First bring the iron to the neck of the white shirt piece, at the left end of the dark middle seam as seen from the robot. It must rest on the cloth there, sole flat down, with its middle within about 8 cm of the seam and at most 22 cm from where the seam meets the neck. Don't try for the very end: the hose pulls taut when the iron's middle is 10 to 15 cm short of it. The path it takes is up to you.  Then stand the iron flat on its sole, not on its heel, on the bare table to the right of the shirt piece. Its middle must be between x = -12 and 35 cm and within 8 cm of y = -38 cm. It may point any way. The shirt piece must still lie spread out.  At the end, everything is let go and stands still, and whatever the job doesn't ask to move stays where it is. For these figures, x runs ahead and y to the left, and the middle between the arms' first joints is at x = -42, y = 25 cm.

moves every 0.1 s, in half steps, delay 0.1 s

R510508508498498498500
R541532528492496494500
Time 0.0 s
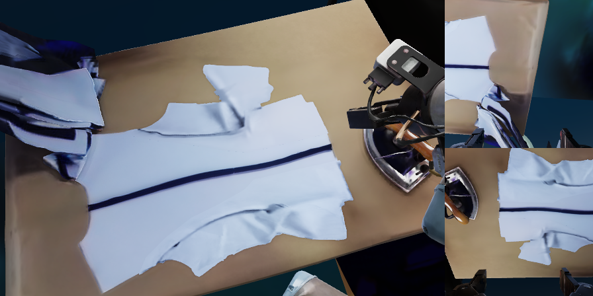C566 R565636328486587547404499473088 L388635278485587547405501469088

R583568558485490487500
R632614586475482479500
R677664607465474474500
R650642587471478479500
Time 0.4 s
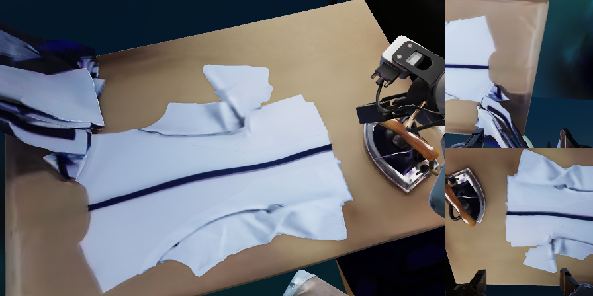C566 R574643334489590542405502470088 L388635278485587547405501469088

R670678588465472478500
R684710581461468478500
R647674561467474482500
R660704552463468482500
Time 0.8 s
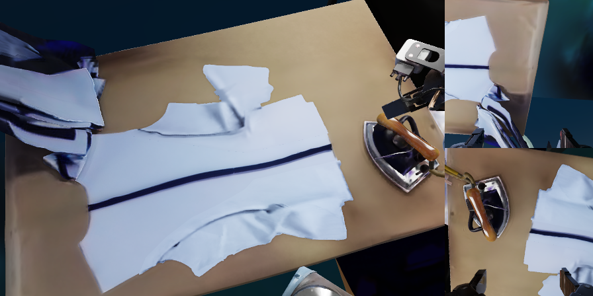C566 R594663346494596528409506458088 L388635278485587547405501469088

R658720538461466484500
R623676524469472488500
R619684514468472490500
R602668505470474493500
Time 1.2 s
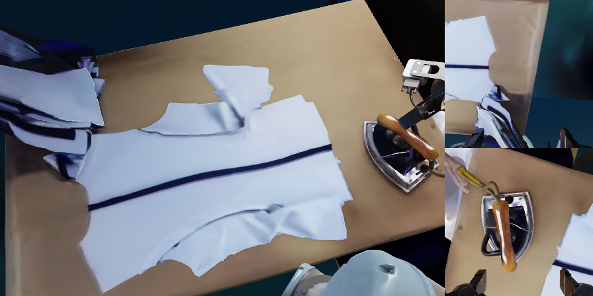C566 R611685351498599514415505448088 L388635278485587547405501469088

R582640500476478495500
R556600497482484497500
R534562496490490500500
R518534497494494500500
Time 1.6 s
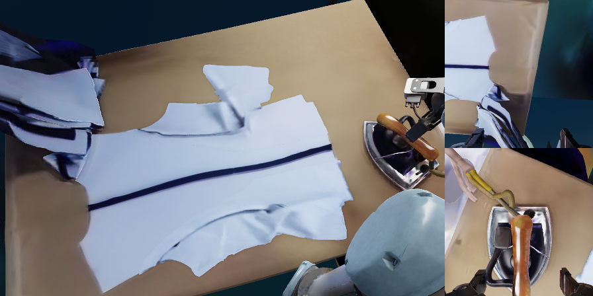C566 R623704351500600502421501438088 L388635278485587547405501469088

R510516498
R504508500
R502504500
hold
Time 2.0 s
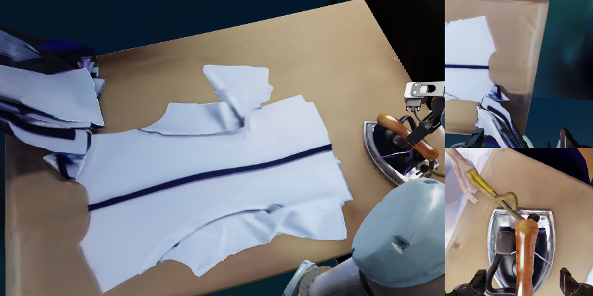C566 R624707351500600500422500437088 L388635278485587547405501469088

hold
hold
hold
R498510500500500500472
R496522500500500500472
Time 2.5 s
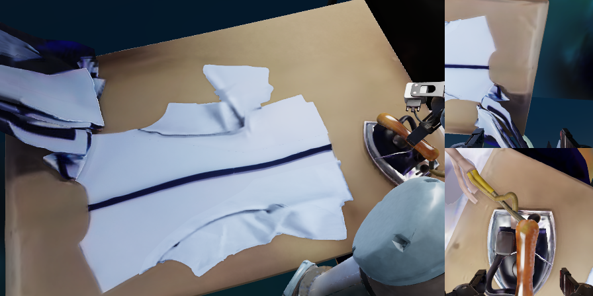C566 R624707351500600500423500437088 L388635278485587547405501469088

R494534500500500500472
R492544500
R490548500500500500485
R490550500
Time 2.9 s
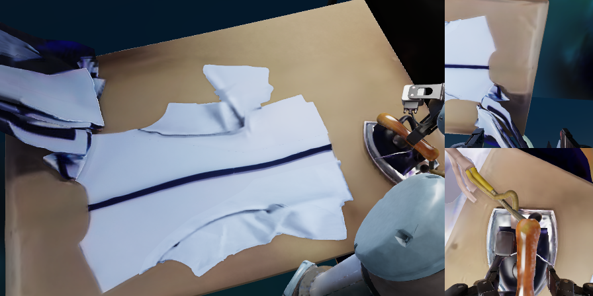C566 R624711351500600500423500437060 L388635278485587547405501469088

R490550500
R490548500
R490540500
R492536498
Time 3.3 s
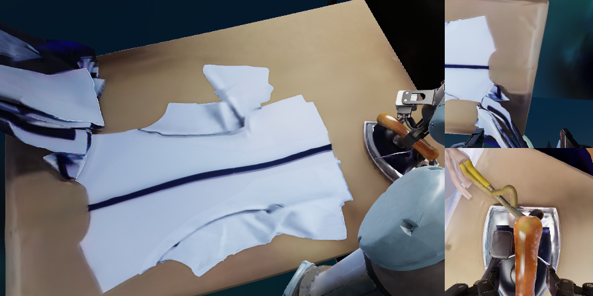C566 R623716351500600500423500437059 L388635278485587547405501469088

R494534498
R496526498
R496520498
R498516498
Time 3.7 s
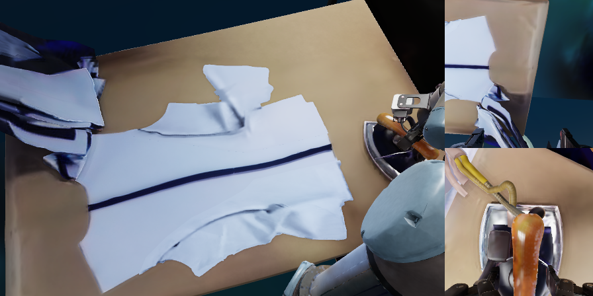C566 R623720351500600500423500437059 L388635278485587547405501469088

R498512498500502500460
R498508498500502500460
R498506498500500500460
R498504498
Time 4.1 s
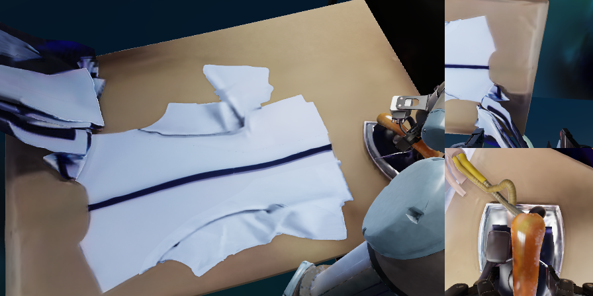C566 R623721351500600500422500437052 L388635278485587547405501469088

R498504498500500500460
R498502498500500500470
R498502500500500500474
R498500498500500500474
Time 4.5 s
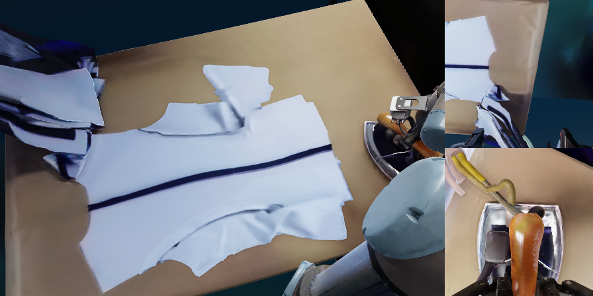C566 R623722351500600500422500437026 L388635278485587547405501469088

R498500498498500500474
hold
hold
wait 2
R498488500
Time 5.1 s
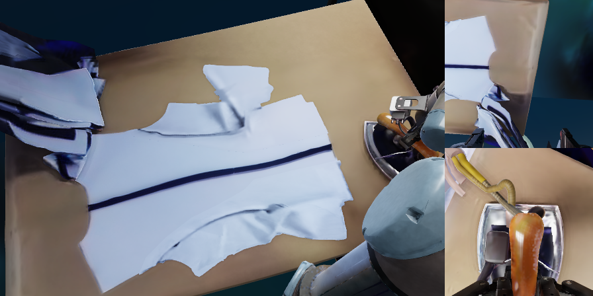C566 R623722351500600500422500437026 L388635278485587547405501469088

R498476500
R496464500
R494454502
R496444506
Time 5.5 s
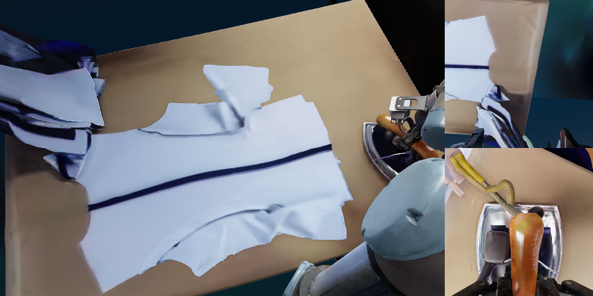C566 R622721350499600498422498437026 L388635278485587547405501469088

R496450506
R498460506
R500472506
R502480506
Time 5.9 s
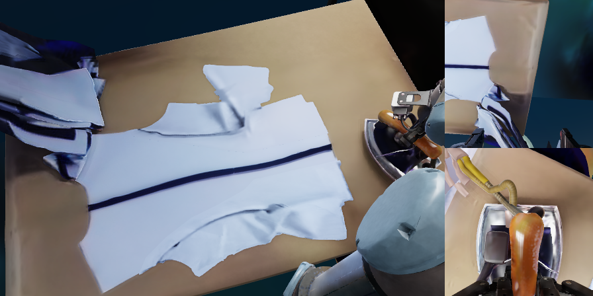C566 R621716350499600498422498437026 L388635278485587547405501469088

R502486506
R504488506
R504488504
R504490504
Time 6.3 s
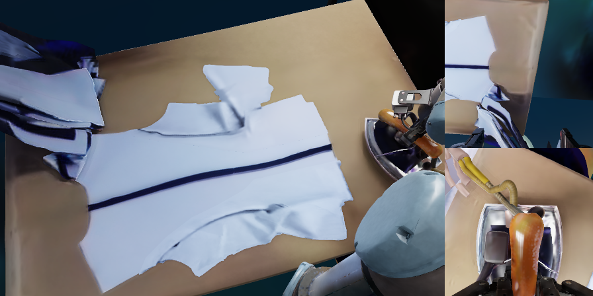C566 R621715350499600498422498437026 L388635278485587547405501469088

R502492504
R502496504
hold
hold
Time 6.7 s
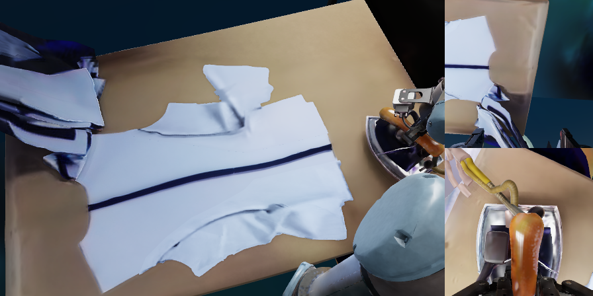C566 R621714351500600499422500437026 L388635278485587547405501469088

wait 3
R488500495
R476498495
R464496492
R456496492
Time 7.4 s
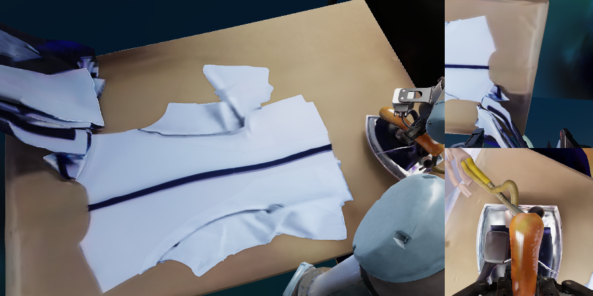C566 R620713351500600500422500437026 L388635278485587547405501469088

R452494490
R450494490
R448494490
R452494490
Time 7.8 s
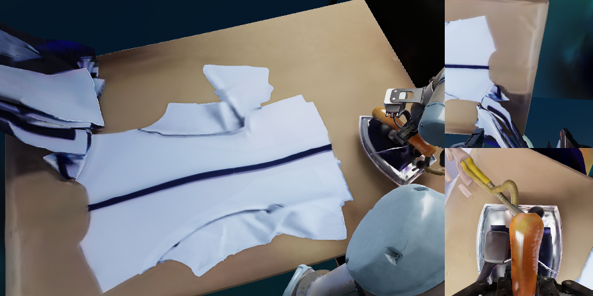C566 R616713351500600500422500437026 L388635278485587547405501469088

R452496492
R452496492
R452496492
R450496490
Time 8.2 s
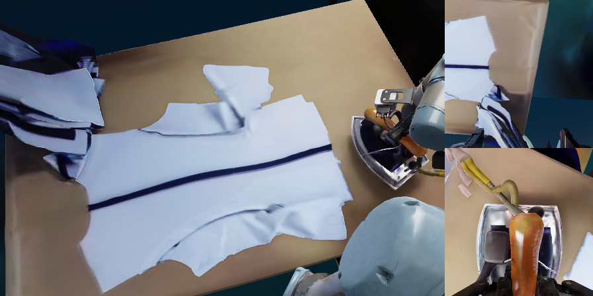C566 R609712350500600500422500437026 L388635278485587547405501469088

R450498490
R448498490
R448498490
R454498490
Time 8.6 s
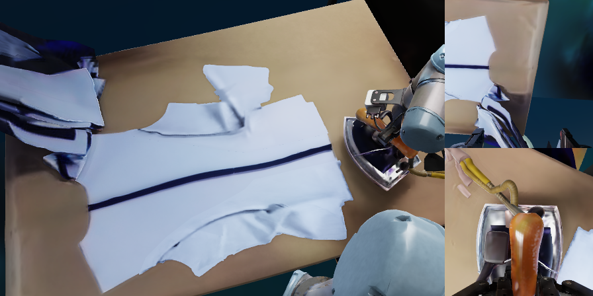C566 R604711349500600500422500437026 L388635278485587547405501469088

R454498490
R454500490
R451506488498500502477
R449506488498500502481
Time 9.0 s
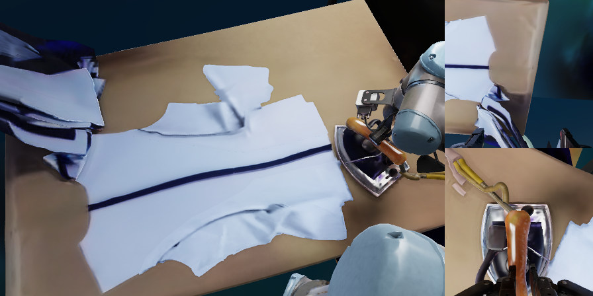C566 R599710349501600500422501437019 L388635278485587547405501469088

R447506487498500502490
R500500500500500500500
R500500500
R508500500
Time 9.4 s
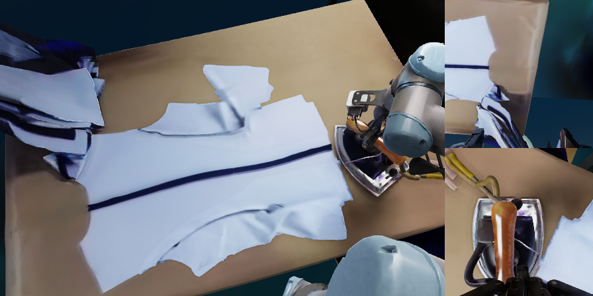C566 R594710348501600501422501437000 L388635278485587547405501469088

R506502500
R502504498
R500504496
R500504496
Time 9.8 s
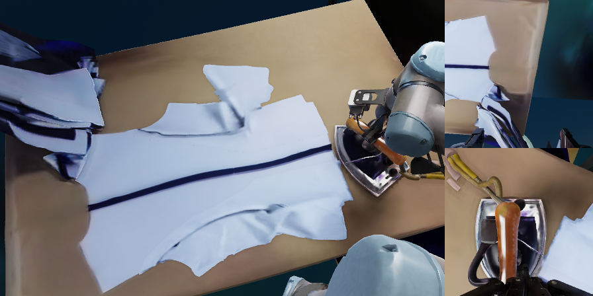C566 R595710349501600501422501437000 L388635278485587547405501469088

R500506496
R500506496498500502540
R500504496498500502540
R498504496498500500540
R498502498500500500540
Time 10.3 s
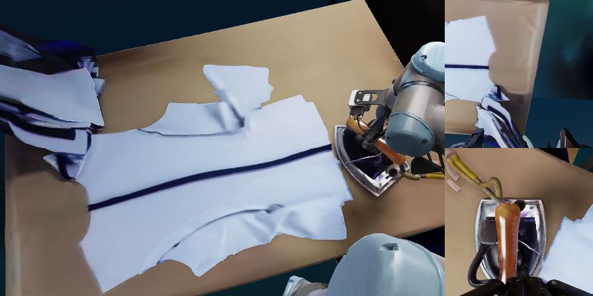C566 R595710348501600501422501437007 L388635278485587547405501469088

R498502500500500500540
R498500500500500500530
R500500500500500500519
R500500502500500500519
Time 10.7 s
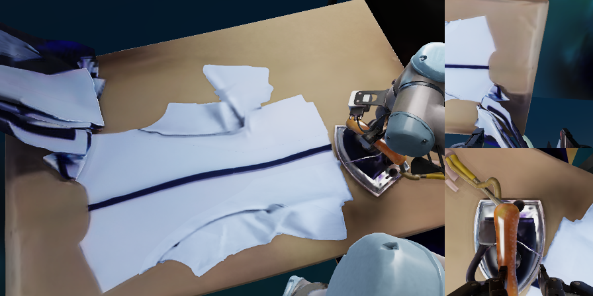C566 R595710348500600500422501437046 L388635278485587547405501469088

R500500502500500500508
hold
hold
hold
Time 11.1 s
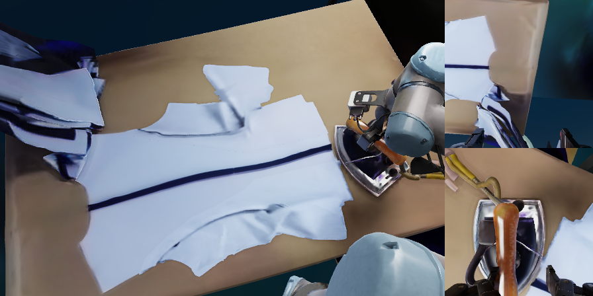C566 R595711348500600500422500437059 L388635278485587547405501469088

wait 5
R512498499
R524498499500496500500
R536498498498494502500
R544498498498494502500
R540498498498494502500
R530512497
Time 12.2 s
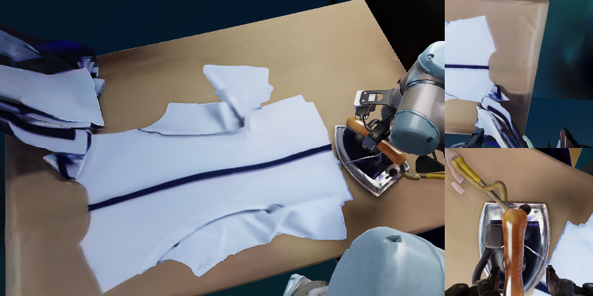C566 R599710348500600500424500436059 L388635278485587547405501469088

R518524499
R510536498
R504544498
R502548498
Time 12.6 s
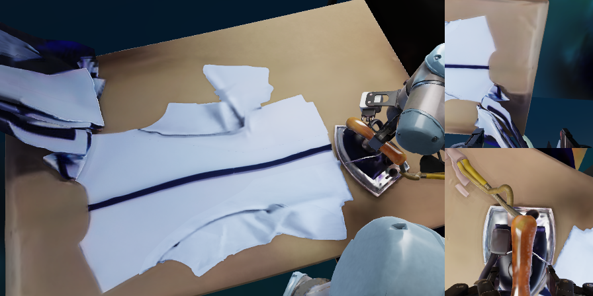C566 R601711348500600500424500434059 L388635278485587547405501469088

R500548498
R500542498
R500540498
R500536498
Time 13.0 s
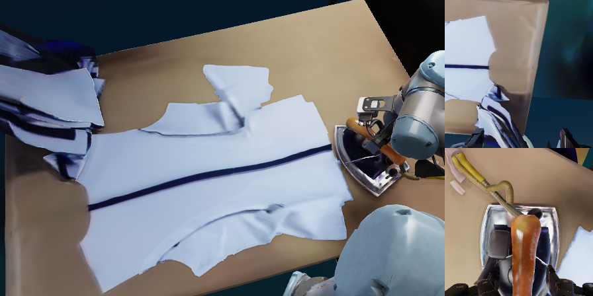C566 R602717348500600500425500434059 L388635278485587547405501469088

R500528498
R500522498
R500518498
R500512498500500500460
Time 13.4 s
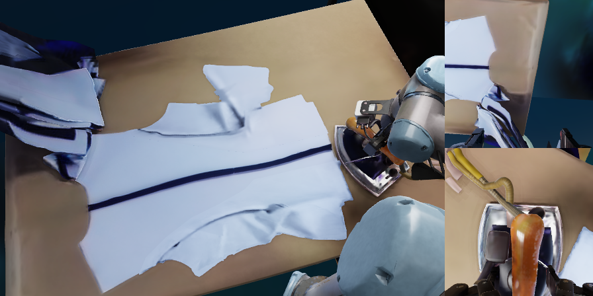C566 R602721348500600500425500434059 L388635278485587547405501469088

R500510498500500500460
R498506498500500500460
R498504498
R498502498500500500460
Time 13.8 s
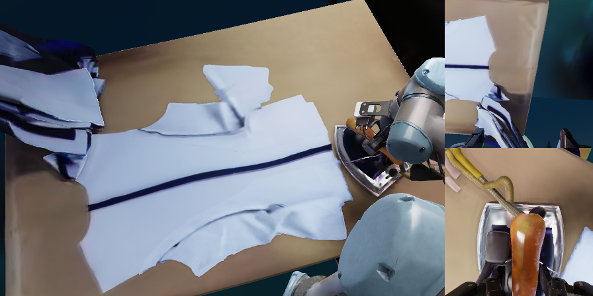C566 R602722348500600500425500434038 L388635278485587547405501469088

R500502498500500500470
R500502498500500500474
R500502498500500500474
R500502498498500500474
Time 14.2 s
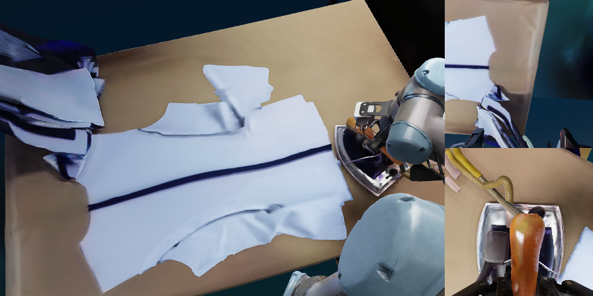C566 R602722348500600500425500434026 L388635278485587547405501469088

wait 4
R500490498
R500478498
R500478498
R496466500
